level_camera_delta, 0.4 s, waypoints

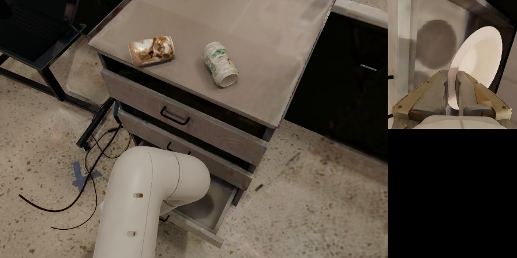R -181 1074 368, 18 75 64, 21 -66 72, 2. Camera 1330, 0 86 50, 100 0 0

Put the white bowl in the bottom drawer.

R540591576500500500498
